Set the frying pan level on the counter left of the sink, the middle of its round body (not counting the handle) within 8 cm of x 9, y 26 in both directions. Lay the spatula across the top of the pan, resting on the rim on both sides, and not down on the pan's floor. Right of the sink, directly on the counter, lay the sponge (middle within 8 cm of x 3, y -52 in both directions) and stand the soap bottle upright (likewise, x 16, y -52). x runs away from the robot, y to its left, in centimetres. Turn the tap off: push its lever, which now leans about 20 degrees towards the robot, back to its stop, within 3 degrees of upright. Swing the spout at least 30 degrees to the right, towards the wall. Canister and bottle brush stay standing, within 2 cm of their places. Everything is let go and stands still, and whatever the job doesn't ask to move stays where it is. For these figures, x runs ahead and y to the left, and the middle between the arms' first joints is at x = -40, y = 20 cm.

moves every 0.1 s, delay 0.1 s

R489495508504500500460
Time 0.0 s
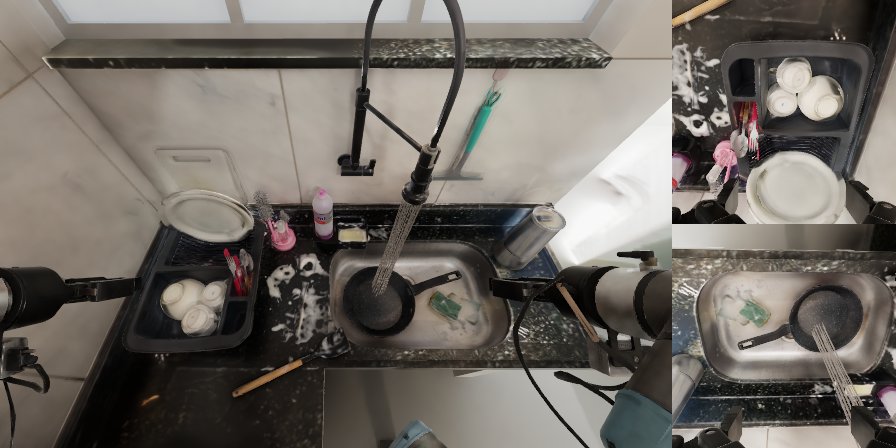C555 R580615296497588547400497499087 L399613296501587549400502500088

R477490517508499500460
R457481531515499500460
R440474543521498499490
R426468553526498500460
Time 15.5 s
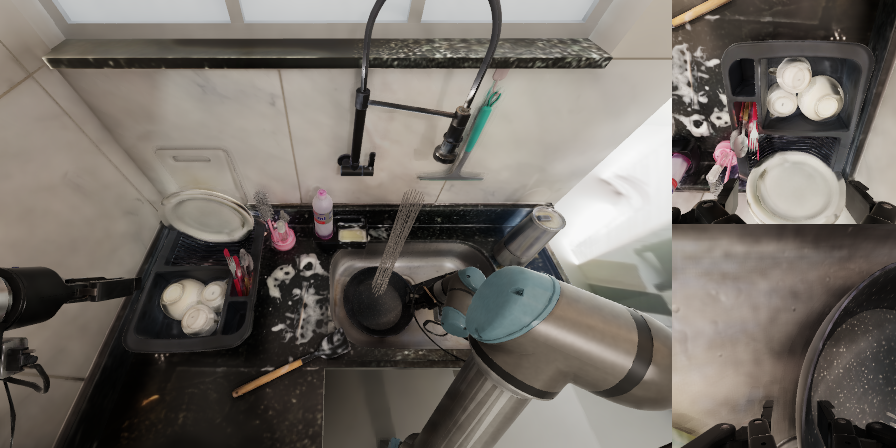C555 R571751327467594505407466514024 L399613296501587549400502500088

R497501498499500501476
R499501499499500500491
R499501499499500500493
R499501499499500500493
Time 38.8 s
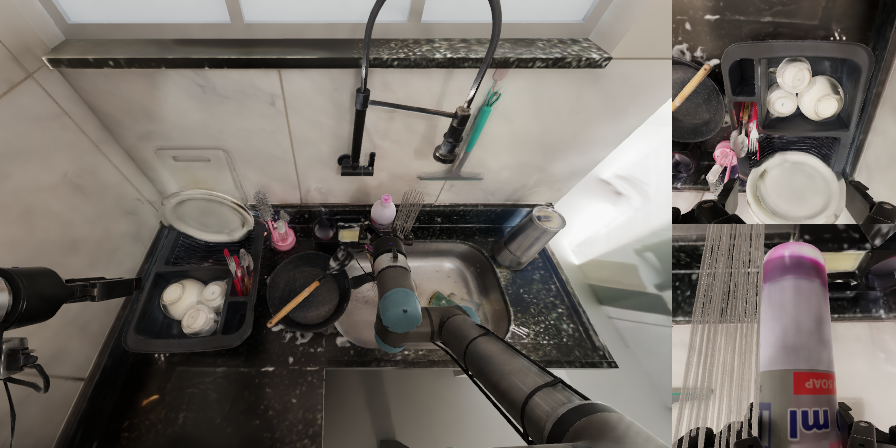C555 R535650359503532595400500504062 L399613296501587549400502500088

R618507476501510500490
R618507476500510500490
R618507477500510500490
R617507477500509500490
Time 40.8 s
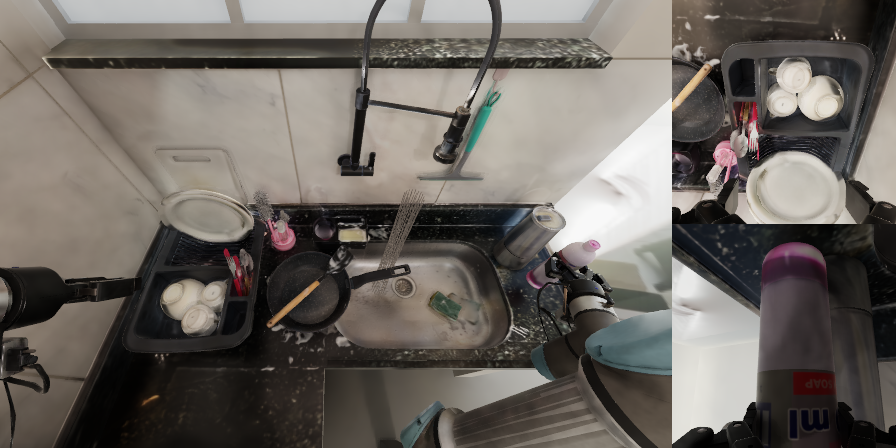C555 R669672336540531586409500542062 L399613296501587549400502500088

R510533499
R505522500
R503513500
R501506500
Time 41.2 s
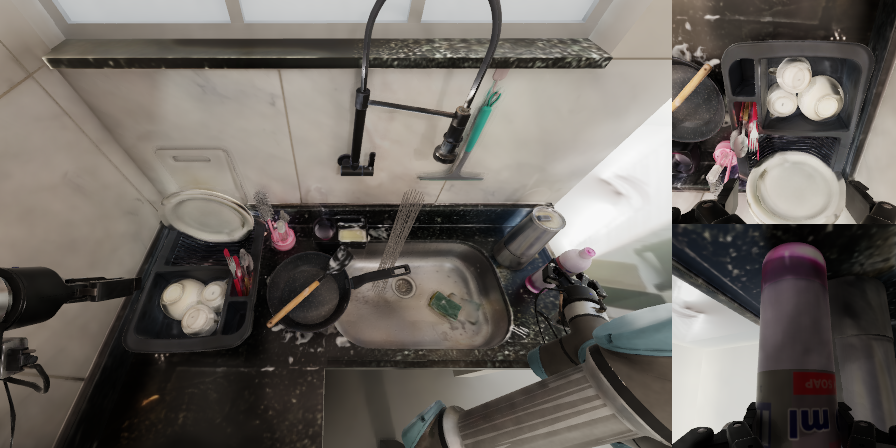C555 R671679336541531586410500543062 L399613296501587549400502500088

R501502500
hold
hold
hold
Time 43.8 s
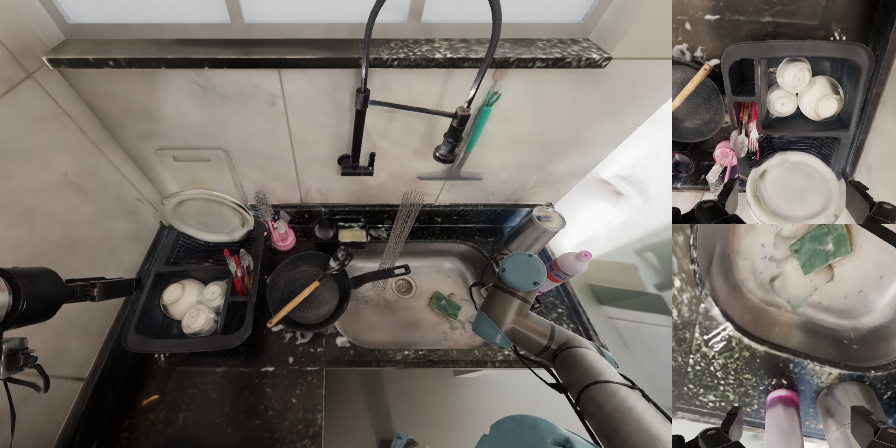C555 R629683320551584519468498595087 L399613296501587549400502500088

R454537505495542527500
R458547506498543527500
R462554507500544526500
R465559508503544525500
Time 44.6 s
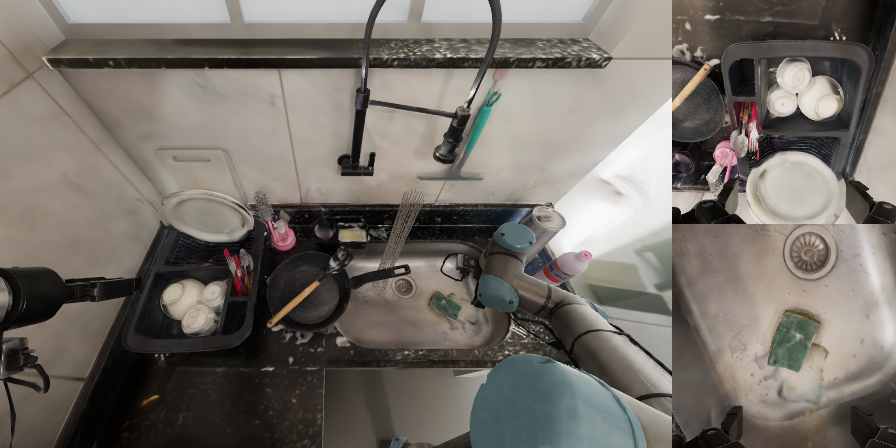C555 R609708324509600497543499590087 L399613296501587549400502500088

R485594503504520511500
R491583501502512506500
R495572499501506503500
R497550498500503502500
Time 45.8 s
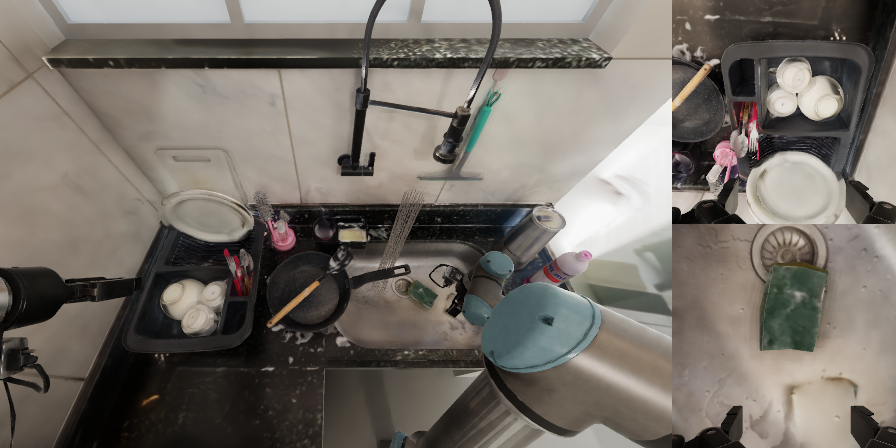C555 R605737325499600500559501581087 L399613296501587549400502500088

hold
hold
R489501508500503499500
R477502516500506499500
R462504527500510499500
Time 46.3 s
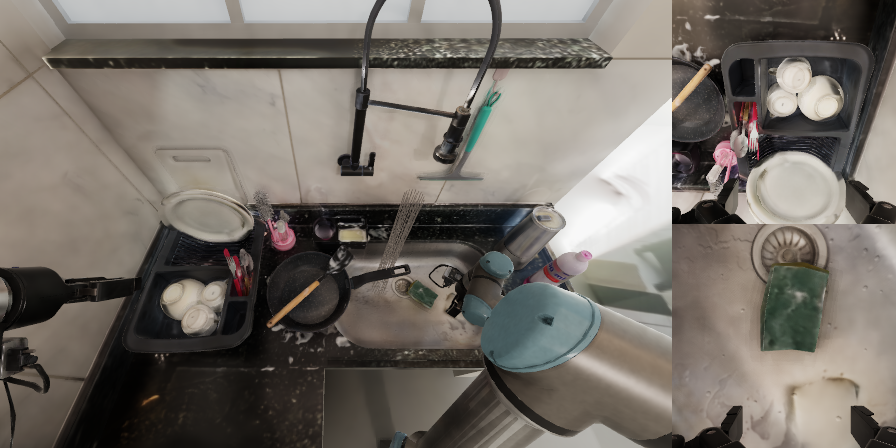C555 R605737325499600499559501581087 L399613296501587549400502500088

R452505535501513500500
R448513538501514500500
R447520538500514500500
R458533530500511500500
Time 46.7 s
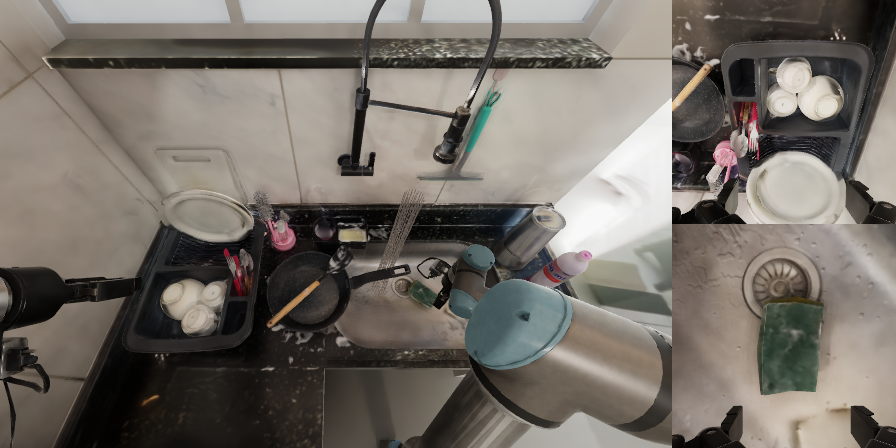C555 R595739333500600500567500574087 L399613296501587549400502500088

R470544522500507500500
R482546513500504500500
R491545508
R495537504
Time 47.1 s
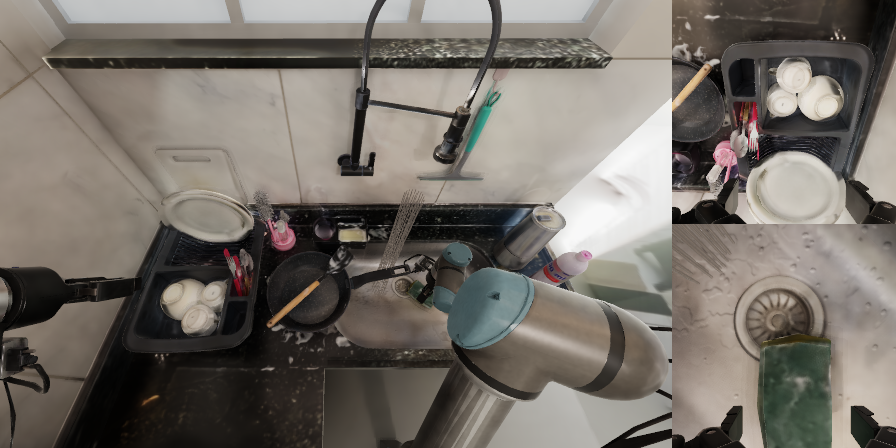C555 R586748338500600499572501569087 L399613296501587549400502500088

R498530503
R499520502
R500513502
R500507502501500500460
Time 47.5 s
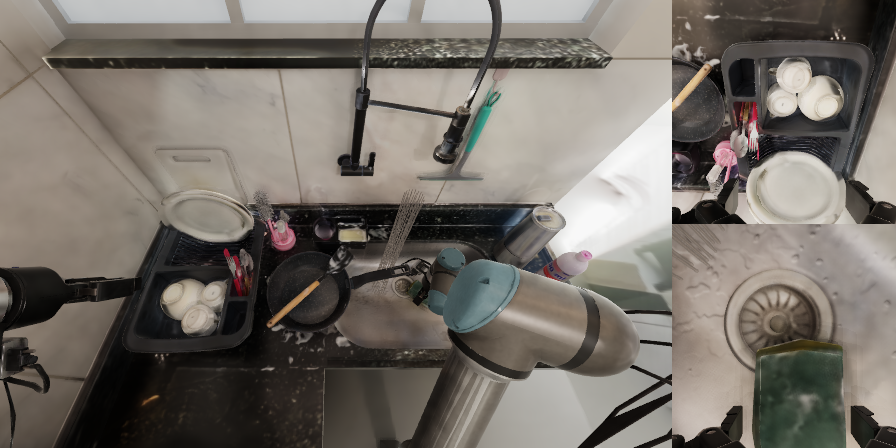C555 R586756339500600499572501569087 L399613296501587549400502500088

R500503502501500500460
R500501502501500500460
hold
R500500500500500500460
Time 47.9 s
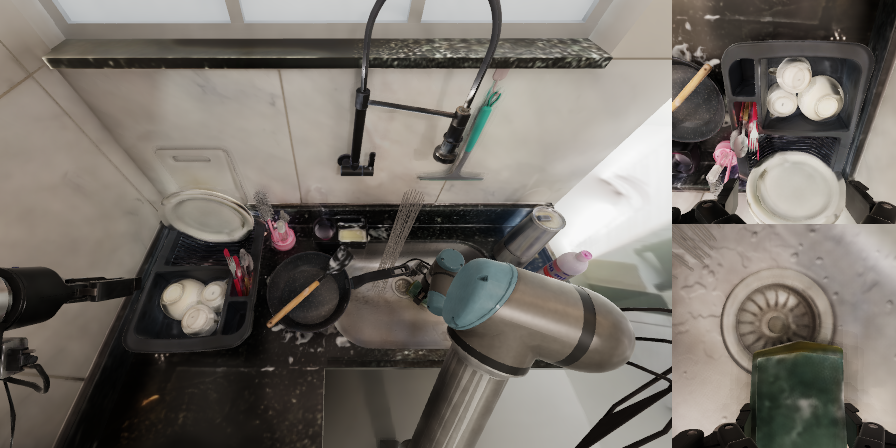C555 R586757339500600500572500569064 L399613296501587549400502500088

R500500500500500500460
R504486497500500500460
R507473495500500500460
R513452492
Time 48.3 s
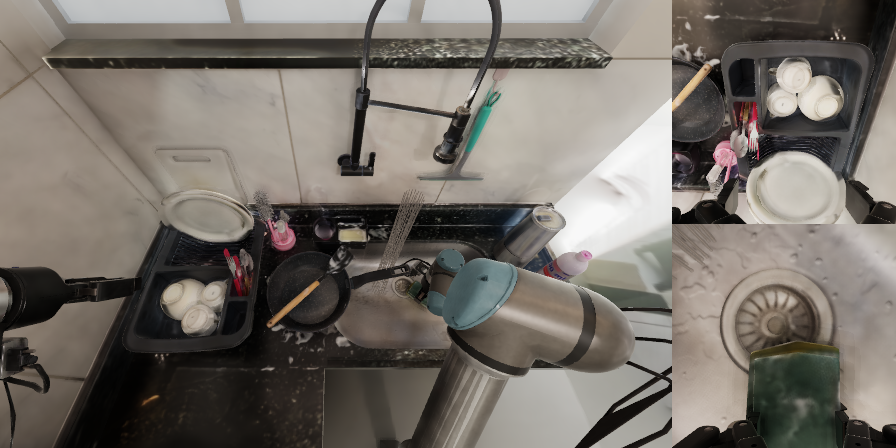C555 R586756339500600500572500569056 L399613296501587549400502500088

R518436490
R518435490
R517438490
R513455492
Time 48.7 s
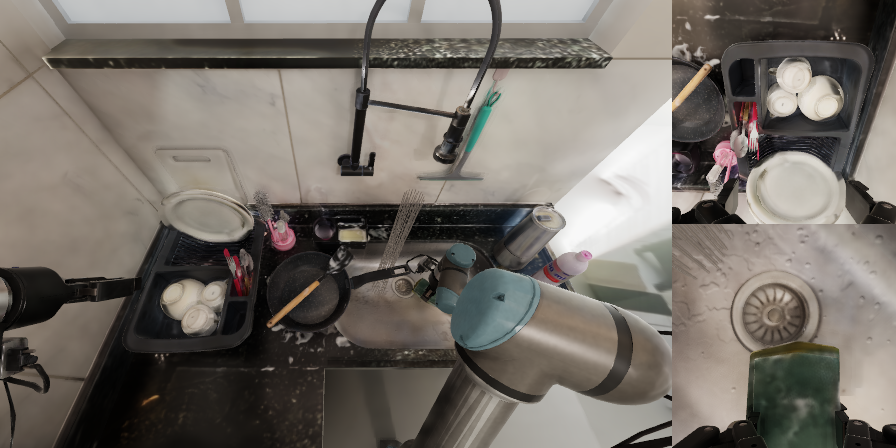C555 R589744337500600500572500569056 L399613296501587549400502500088

R508470495
R505483497
R503491498
R502495499
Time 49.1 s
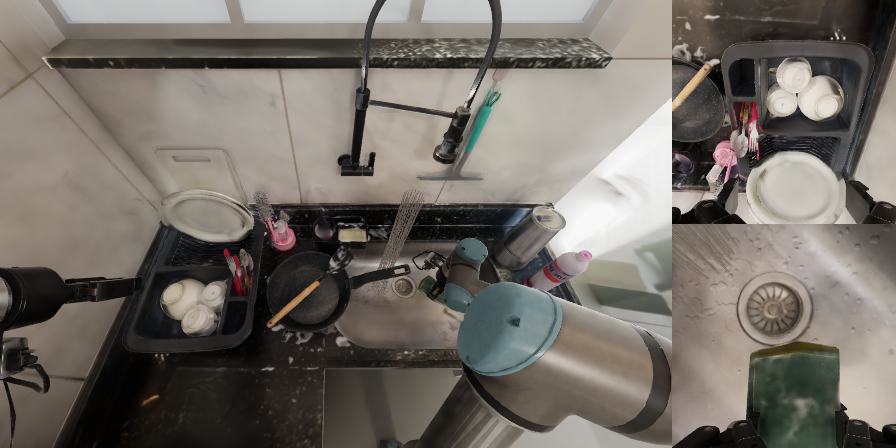C555 R591735336500600500572500569056 L399613296501587549400502500088

R501497499
R501498500
hold
hold
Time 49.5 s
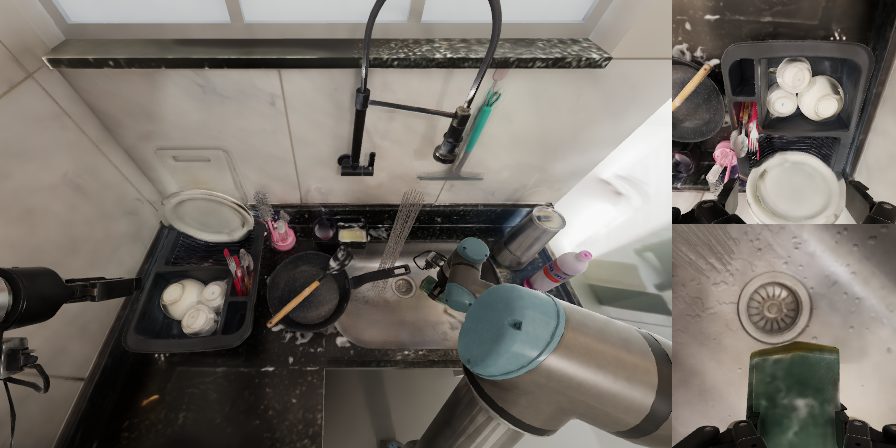C555 R592734335500600500572500569056 L399613296501587549400502500088

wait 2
R501486497
R502472493
R504447485
R505428479
R518417470
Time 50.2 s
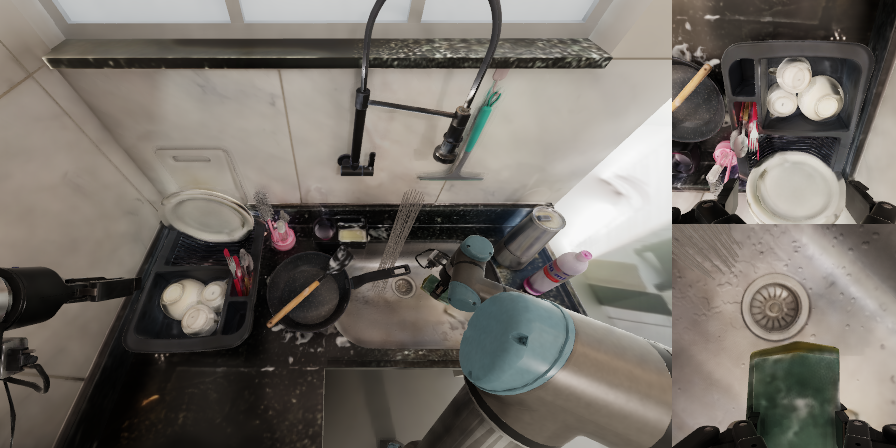C555 R592726333500600500572500569056 L399613296501587549400502500088

R531412464
R554428459
R573446455
R588467454
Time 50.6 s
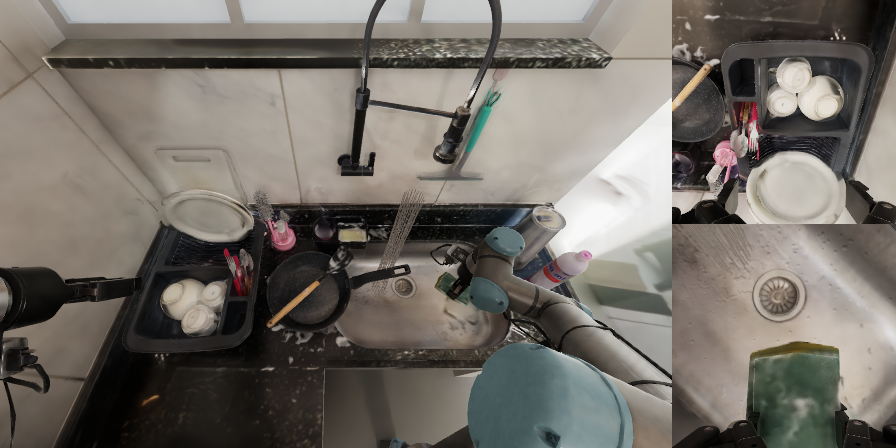C555 R602706325500600500572500569056 L399613296501587549400502500088

R598483454
R604492454
R607498455
R609500455
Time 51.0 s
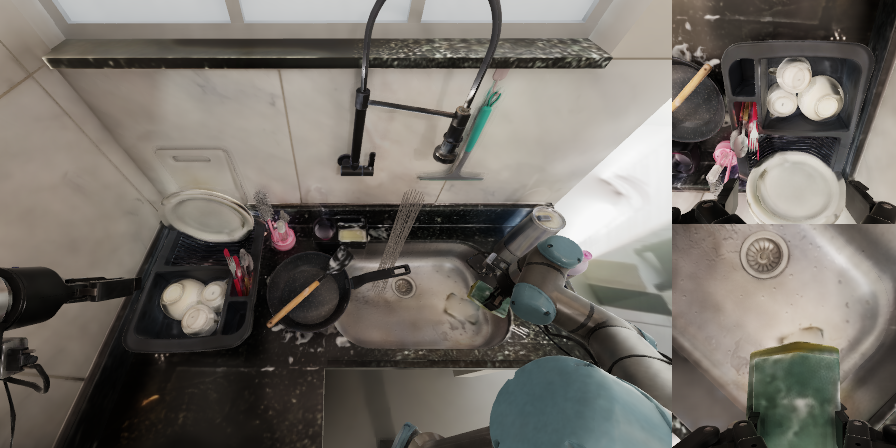C555 R622702315500600500572500569056 L399613296501587549400502500088

R610501456
R608502456
R606502457
R589511464
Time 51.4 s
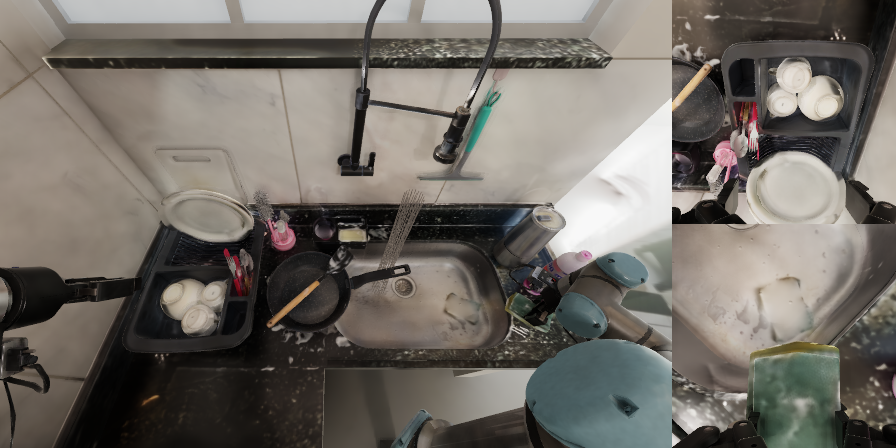C555 R648702305500600500572500569056 L399613296501587549400502500088

R573520470
R548531480
R530538488
R516536494
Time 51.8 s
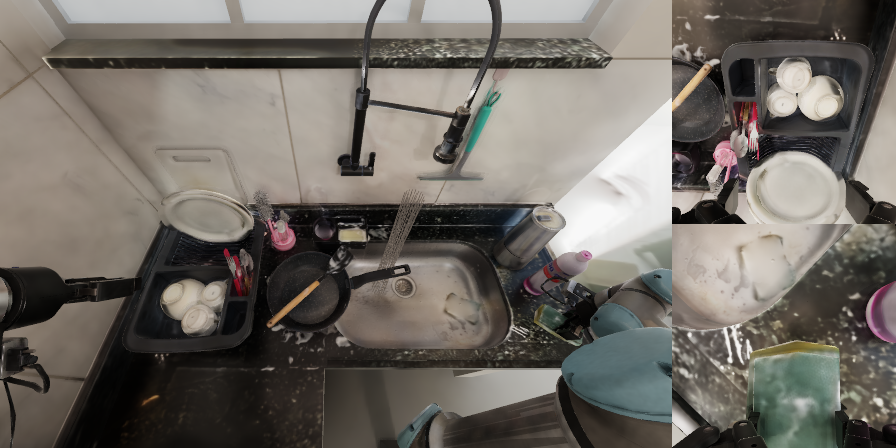C555 R667707296500600500572500569056 L399613296501587549400502500088

R508532497
R503524498
R501516499
R500509499
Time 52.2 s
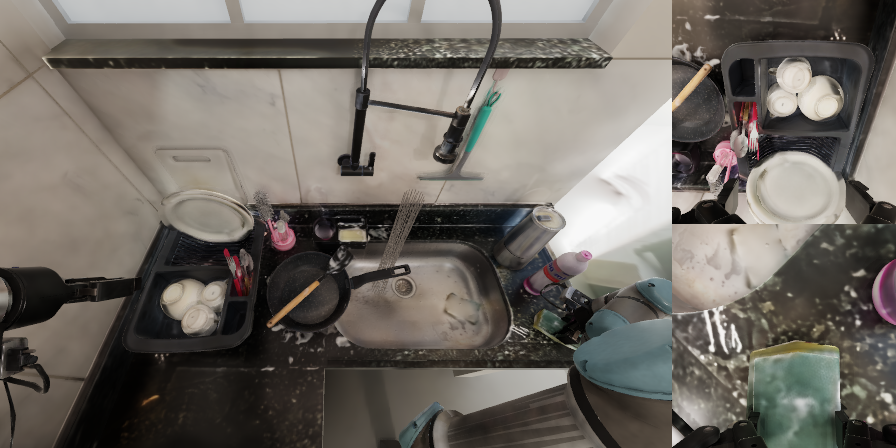C555 R670714296500600500572500569056 L399613296501587549400502500088

R500505499
R499503499
R499502499
R499502500
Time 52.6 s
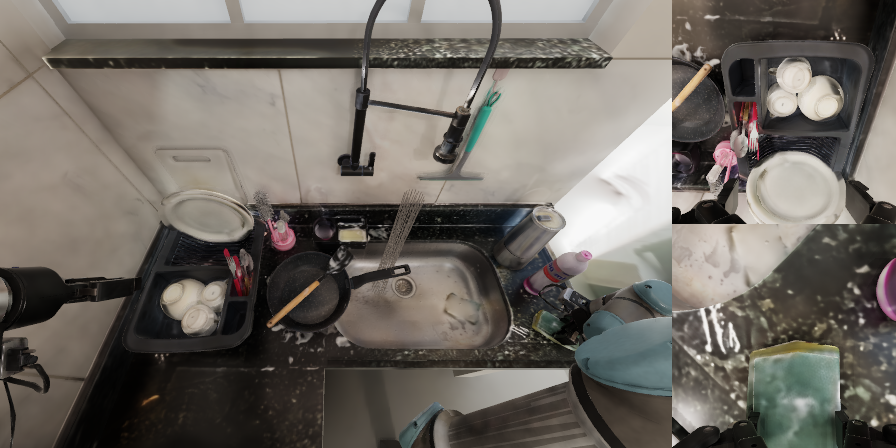C555 R670715296500600500572500569056 L399613296501587549400502500088

hold
hold
hold
R500499500500500500531
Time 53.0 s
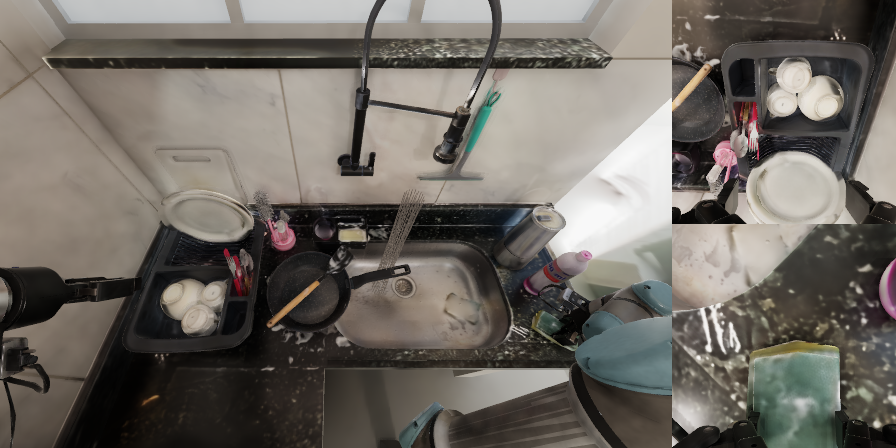C555 R669715296500600500572500569056 L399613296501587549400502500088

R500498500500500500531
R500498500500500500531
R500499500500500500531
R501484501500500500524
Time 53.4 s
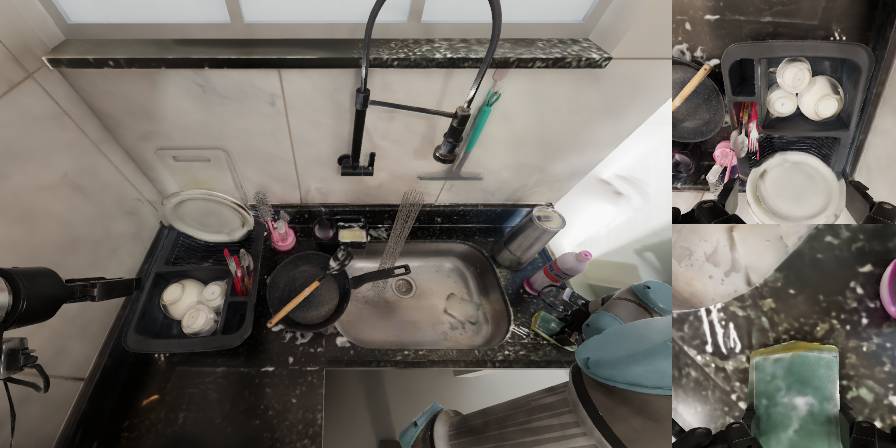C555 R669715295499600500572500569071 L399613296501587549400502500088

R501470501500500500508
R501445498
R501425496
R501410483
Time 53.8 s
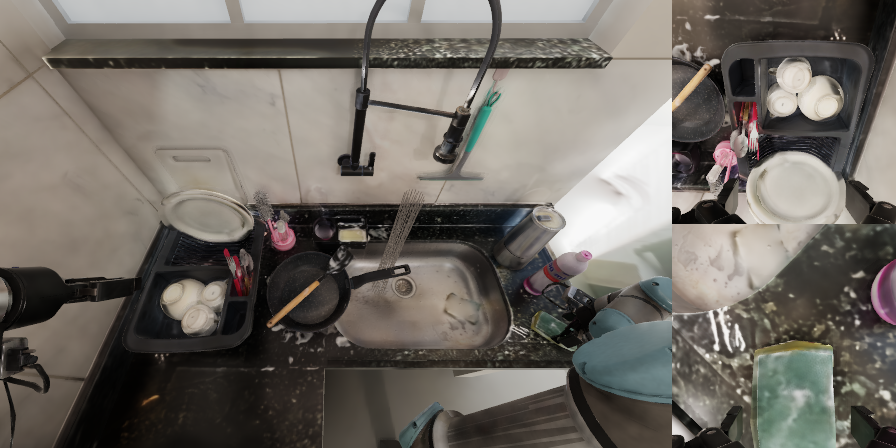C555 R669709295499600500572501569087 L399613296501587549400502500088

R501401472
R501402460
R500406452
R500421454
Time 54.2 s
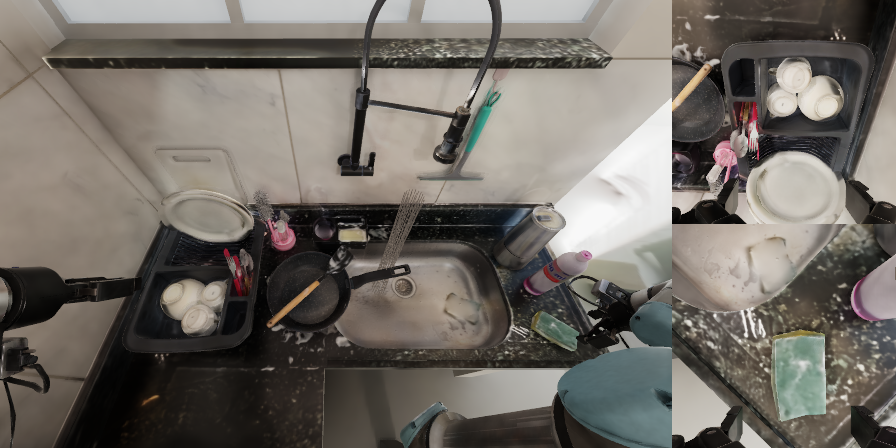C555 R669687290499600500572501569087 L399613296501587549400502500088

R500435459
R500456471
R500473481
R501485490
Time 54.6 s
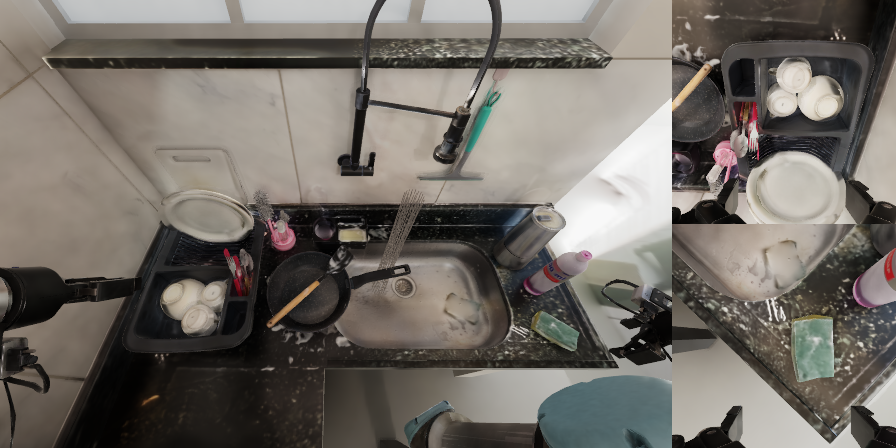C555 R669669279499600500572501569087 L399613296501587549400502500088

R501493495
R501496498
R501498499
hold
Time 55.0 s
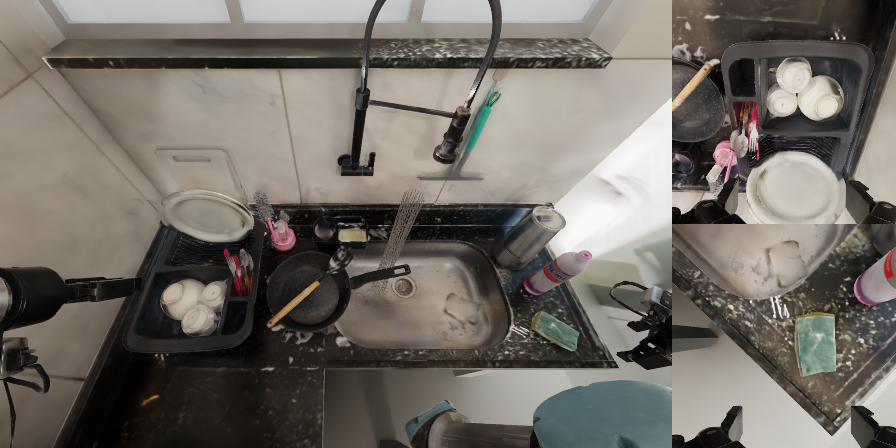C555 R669668278499600500572500569087 L399613296501587549400502500088

hold
hold
hold
hold
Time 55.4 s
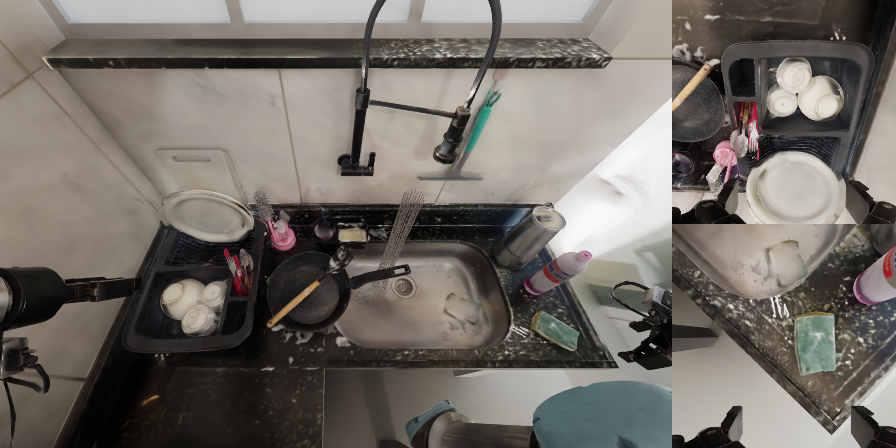C555 R669667278499600500572500569087 L399613296501587549400502500088

hold
hold
hold
hold
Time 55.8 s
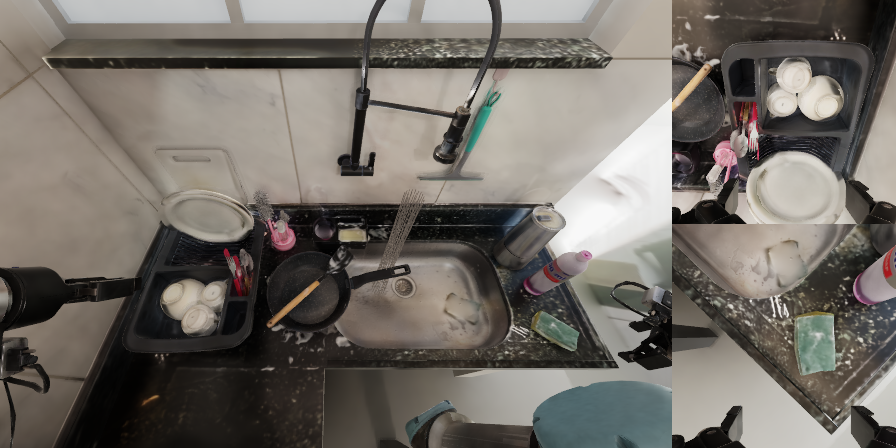C555 R669667278499600500572500569087 L399613296501587549400502500088

hold
hold
hold
hold
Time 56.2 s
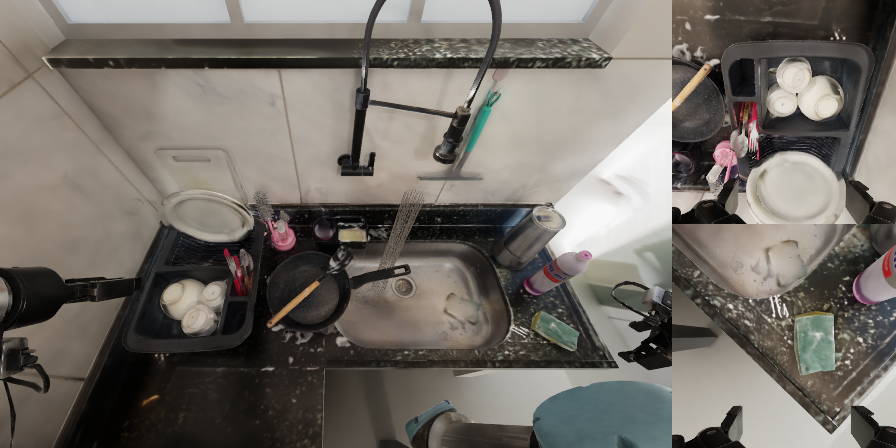C555 R669667278500600500572500569087 L399613296501587549400502500088

done
